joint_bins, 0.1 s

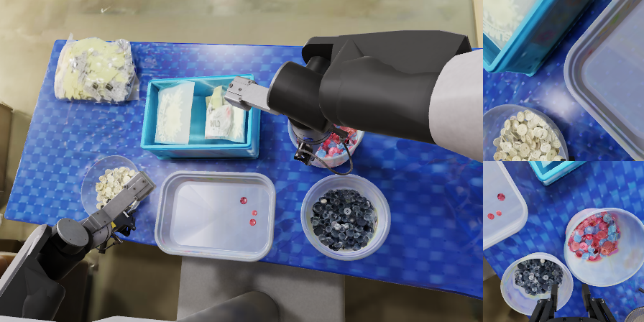R joints 77 42 -118 -99 81 55 -10, 344 -175 207, 5 -3 -100, 86 -50 5, 31. L joints 31 9 6 -95 49 35 -29, 231 256 63, 34 9 -94, -68 -67 -31, 3. Camera 150 -197 869, 24 22 -94, 6 -97 -22

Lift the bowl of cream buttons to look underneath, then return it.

128 128 128 128 128 128 128 116 127 127 128 132 127 126 130 0
